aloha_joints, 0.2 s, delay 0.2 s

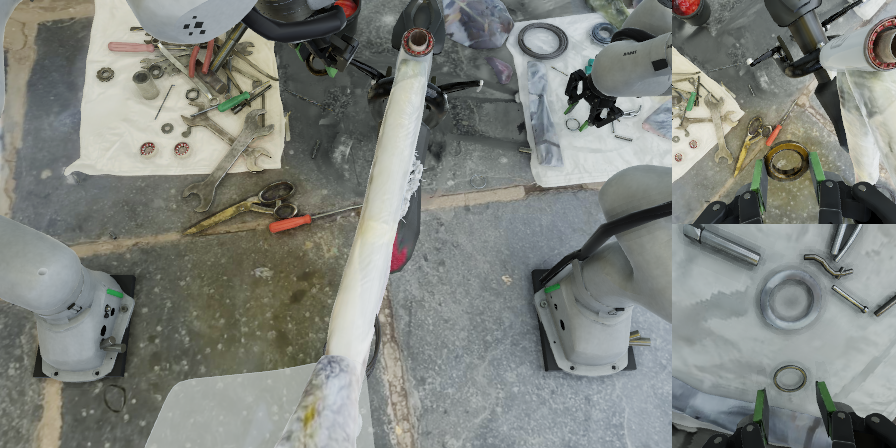R joints -70 21 53 -147 -25 152 64, 412 -555 29, -8 12 -99, -84 -54 0, 46. L joints -24 -19 -38 -103 -6 102 -25, 211 10 518, 20 -16 -97, -57 -82 2, 42. Camera -270 -14 1147, 36 1 -93, -1 -100 -1
[-0.411, -0.324, -0.666, -1.802, -0.098, 1.787, -0.443, 0.48, -1.213, 0.372, 0.931, -2.572, -0.434, 2.652, 1.125, 0.53]

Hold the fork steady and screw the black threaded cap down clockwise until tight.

[-0.402, -0.100, -0.855, -1.490, 0.102, 1.675, -0.646, 0.02, -1.641, 0.215, 1.477, -2.602, 0.000, 2.479, 0.841, 0.66]
